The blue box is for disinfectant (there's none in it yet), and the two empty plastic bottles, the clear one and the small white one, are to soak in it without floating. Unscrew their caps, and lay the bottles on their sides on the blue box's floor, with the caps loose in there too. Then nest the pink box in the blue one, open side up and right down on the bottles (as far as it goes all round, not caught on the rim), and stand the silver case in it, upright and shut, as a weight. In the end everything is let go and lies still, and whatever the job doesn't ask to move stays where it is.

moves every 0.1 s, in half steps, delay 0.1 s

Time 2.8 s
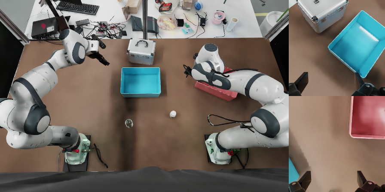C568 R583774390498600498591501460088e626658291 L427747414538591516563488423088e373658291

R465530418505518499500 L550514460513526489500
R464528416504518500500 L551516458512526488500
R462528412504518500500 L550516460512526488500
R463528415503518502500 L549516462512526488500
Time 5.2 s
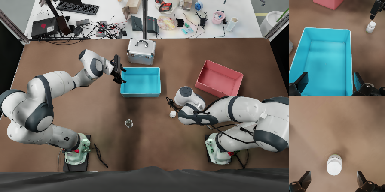C568 R552801339501600500578499438088e620658282 L462766392562578501503498400088e376659297

R484510488 L520500505503504495500
R488508493 L517498506503504495500
R490506497 L516496508
R492506498 L515494509
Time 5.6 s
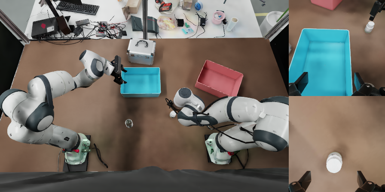C568 R551802338501600500578499437088e619658283 L463767391563578500502499400088e377659298

R492506498 L515494509
R492504498 L514496508
R495504497 L512498507
L506500506
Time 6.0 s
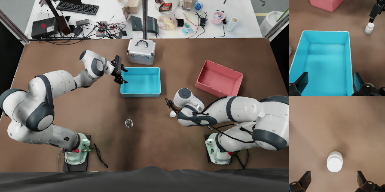C568 R550803337500600500577500436088e619658283 L465766392564577500501500400088e377659299

L502500504
hold
hold
hold
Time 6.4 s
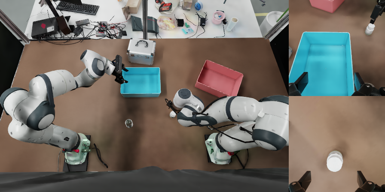C568 R550803337500600500577500436088e619658284 L466767393565576500500500400088e377659300

hold
hold
hold
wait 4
R502512501500500500467
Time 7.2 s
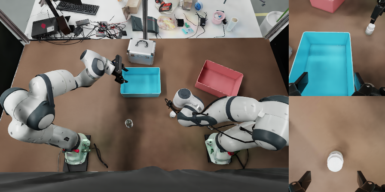C568 R550803337500600500577500436088e618658284 L465767393565576500501500400088e377659300

R501524503500500500467
R501534503500500500468
R503540502499500502483
R503542502
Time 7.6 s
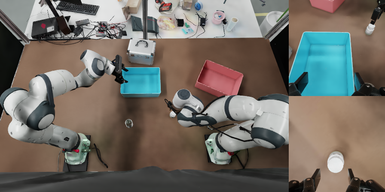C568 R550805337501600501577500437056e617659286 L466767393565576500501500400088e377659300

R506538501
R508530502
R508526502
R508522502
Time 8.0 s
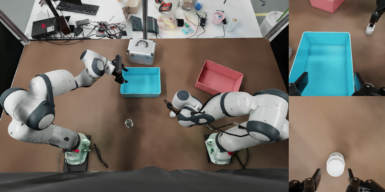C568 R549810337500600500577500437055e615660292 L466767393565576500501500400088e377659300

R508516502
R506516501
R508514502
R508512502
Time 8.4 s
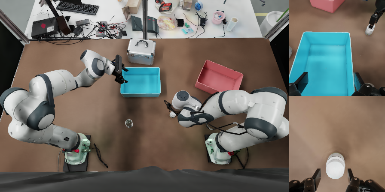C568 R550812337500600500577500437055e614660294 L466767393565576500501500400088e377659300

R508512502
R508510502
R507508504
R507506504
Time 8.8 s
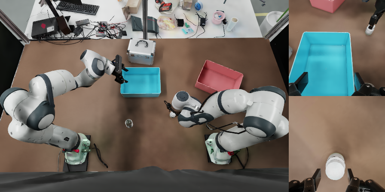C568 R549813337500600500577500437055e613660295 L466767393565576500501500400088e377659300

R507504504
R507504504
R507502504
R508504502
R506502501
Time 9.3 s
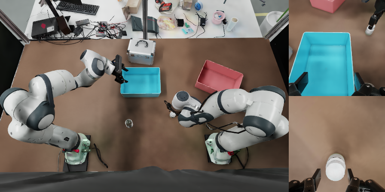C568 R550813338500600500577500436055e613660296 L466766393565576500501500400088e377659299

R505502499
R504502498
hold
hold
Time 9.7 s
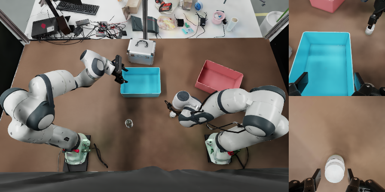C568 R550814338500600500577500436055e613660296 L465767393564576500501500400088e377659299

hold
hold
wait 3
R499498502500500500460 L500500500500500500487
R499498502500500500460 L500500500500500500487
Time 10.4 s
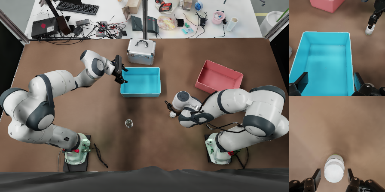C568 R550814337500600500577500436055e613660296 L465766392564576500501500400088e377659299

R499498502500500500460 L500500500500500500488
R500498500500500500461
R500498500500500500462
R500498500500500500462
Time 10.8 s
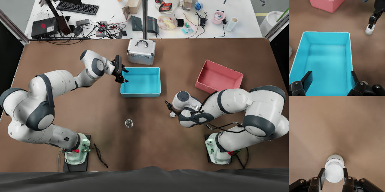C568 R550814338500600500577500436038e613660296 L465766392564576500501500400075e377659299

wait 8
R495468504
R490440508
R489424510
R487404513501500505490
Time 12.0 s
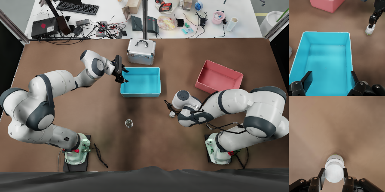C568 R549811338499600499577500436038e614660294 L465766392564576500501500400075e377659299

R488394512502500513490
R489394507500500519490
R483394509502500524490
R478394513500500531490
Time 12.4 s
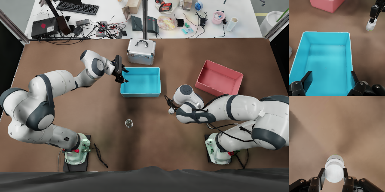C568 R547800341494600499577504437038e619658284 L465766392564576500501500400075e377659299

R476402513499500532490
R467412520498500534490
R457422528497500536490
R449430530495500535490
